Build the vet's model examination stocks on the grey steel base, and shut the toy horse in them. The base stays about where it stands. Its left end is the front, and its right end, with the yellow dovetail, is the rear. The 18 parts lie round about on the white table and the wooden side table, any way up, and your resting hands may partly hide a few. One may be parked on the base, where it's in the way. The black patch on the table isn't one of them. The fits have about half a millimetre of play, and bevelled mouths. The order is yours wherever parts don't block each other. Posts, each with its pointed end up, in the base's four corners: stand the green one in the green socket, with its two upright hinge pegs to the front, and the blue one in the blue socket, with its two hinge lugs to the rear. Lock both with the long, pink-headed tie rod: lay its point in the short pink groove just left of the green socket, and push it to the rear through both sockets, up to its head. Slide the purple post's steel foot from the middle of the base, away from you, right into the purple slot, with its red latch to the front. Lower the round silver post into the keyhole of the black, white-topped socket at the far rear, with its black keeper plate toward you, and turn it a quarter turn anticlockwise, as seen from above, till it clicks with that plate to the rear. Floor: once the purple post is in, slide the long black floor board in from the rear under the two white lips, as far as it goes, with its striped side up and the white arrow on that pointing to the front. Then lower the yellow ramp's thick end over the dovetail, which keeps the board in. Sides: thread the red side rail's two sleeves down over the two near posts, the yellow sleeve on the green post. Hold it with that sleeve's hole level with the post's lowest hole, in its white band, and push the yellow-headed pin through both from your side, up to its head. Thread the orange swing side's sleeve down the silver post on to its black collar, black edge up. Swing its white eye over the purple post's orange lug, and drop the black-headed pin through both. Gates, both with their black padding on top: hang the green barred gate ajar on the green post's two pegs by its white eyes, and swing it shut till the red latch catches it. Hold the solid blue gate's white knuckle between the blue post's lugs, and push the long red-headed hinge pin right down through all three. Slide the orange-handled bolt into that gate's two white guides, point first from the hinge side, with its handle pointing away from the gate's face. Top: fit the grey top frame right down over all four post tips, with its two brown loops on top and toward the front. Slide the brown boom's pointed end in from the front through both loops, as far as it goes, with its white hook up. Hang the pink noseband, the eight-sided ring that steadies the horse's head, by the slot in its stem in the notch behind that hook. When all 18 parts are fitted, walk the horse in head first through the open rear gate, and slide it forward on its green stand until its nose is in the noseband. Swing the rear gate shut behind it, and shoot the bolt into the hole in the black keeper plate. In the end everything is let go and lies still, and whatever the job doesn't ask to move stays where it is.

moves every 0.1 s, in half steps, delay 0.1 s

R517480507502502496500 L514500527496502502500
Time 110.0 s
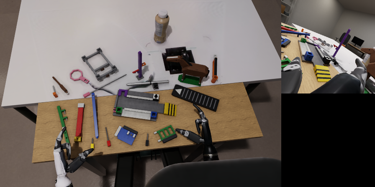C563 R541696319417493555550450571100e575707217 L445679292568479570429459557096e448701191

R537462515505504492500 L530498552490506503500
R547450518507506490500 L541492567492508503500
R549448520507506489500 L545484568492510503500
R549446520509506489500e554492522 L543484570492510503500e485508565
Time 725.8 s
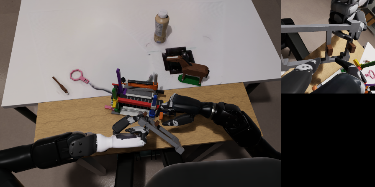C563 R513672305425555464435449557028e605683270 L500659305551498586582533453007e400644263

R485508491
R489506493
R488508495
R487508493
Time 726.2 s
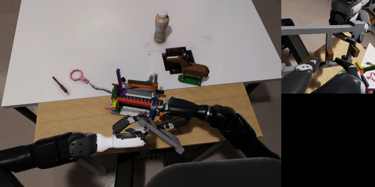C563 R510673304425555464435449557028e603685270 L500659305551498586582533453007e400644263

R487508493
R492504495
R492504495
R490506495
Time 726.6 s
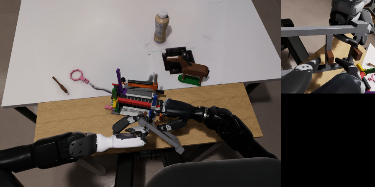C563 R508674303425555464435449557028e601686269 L500659305551498586582533453007e400644263

R492506495500500502474
R496502498500500502474
hold
hold
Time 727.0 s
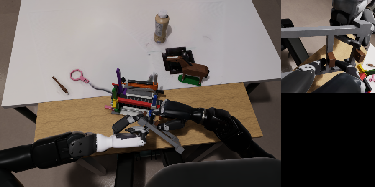C563 R508675303425555464435449557008e601686269 L500659305551498586582533453008e400644263

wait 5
L502500500500500500526
L500500500500500500526
L500500500500500500516
L500500500500500500505
hold
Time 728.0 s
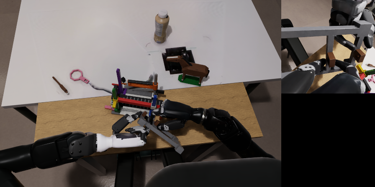C563 R508675303424555464436448557008e601686269 L500659305551497586582533453023e400644263

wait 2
L491506491
L485512485
L481516482
L489512487
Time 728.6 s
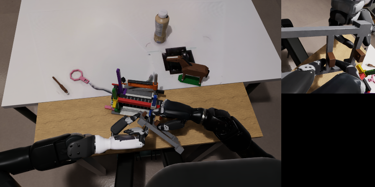C563 R508675303424555464436448557008e601686269 L498661304551497586582533453023e399644261

L491510489
L491508491
L487508491
L489508489
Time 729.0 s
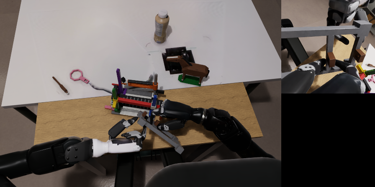C563 R508675303424555464436448557008e601686269 L497662302551497586582533453023e397645259

L489510489
L491508489e493490491
L492506493e494490498
L496500500
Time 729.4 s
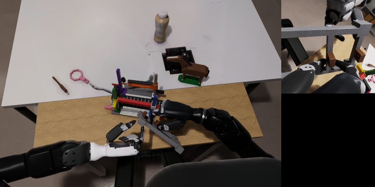C563 R508675303424555464436448557008e601686269 L495664300551499586581532452023e396644257

hold
hold
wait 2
R496470500508498495496 L494492502494494494500
R492440499515494489496 L490488501487490485500
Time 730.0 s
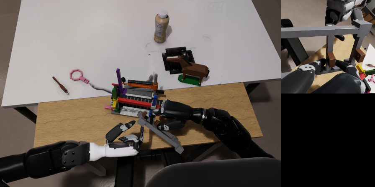C563 R507674302425555464435449557008e600684271 L495663300550499587583531453023e396644256

R490422501523492490496 L490488499485490483500
R482424519529492486496 L486488501481488480500
R478428530531492482496 L484482501478486478500
R470440550534492479496 L482480503478486476500
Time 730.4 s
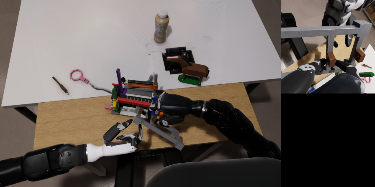C563 R504661306435570471426449543008e598673283 L492660300542505591590510458023e394644254

R467454564534492479496 L484480505480486476500
R474470544523494488496 L490488503487490485500
R472472544521496488496 L490486503485492485500
R466480553525494482496 L488482505480490478500
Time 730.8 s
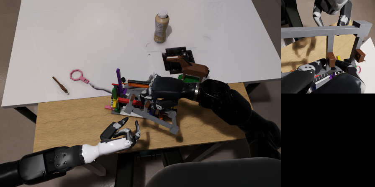C563 R500657317445581482418452532008e592662293 L490656301536511593593492465023e393645251

R471480540519496487496 L490484505489492485500
R467476538521496486496 L492484503487494483500
R462484549528494480496 L487478507480492474500e497518484
R457486561530494476496 L485470511480492470500e497522482
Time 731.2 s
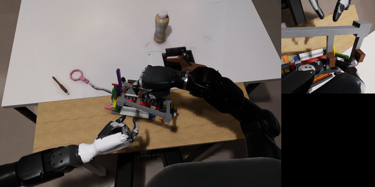C563 R494656327456590494412458523008e585653299 L487652303533517593593474472023e393646250

R457488563530496476496 L487470511480492470500
R471490538519496485496 L494482506489496483500
R479500536517496489496 L496482504491498483500
R484516555521498484496 L494476506486498477500e503528486
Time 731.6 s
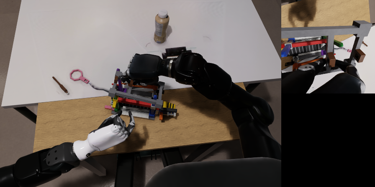C563 R490656335466594506408465516008e578645303 L486648305532521592589460478023e393648248

R484516551517500485496 L493476508489498481500e505534486
R486516545517498487496 L494480506490498479500
R494526552519496483496 L492478503488498477500
R498532552515496483496e479460508 L492476503490498477500
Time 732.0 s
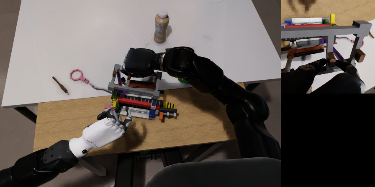C563 R489663348478596519404476511008e573641304 L483643306534524591581444485023e393653245

R496516528509498491496e491462507 L488470505490500473500e507534485
R499496510 L484464505486500469500e512544481
R498488502 L478464504485498465500
R500492502 L474464504487496465500
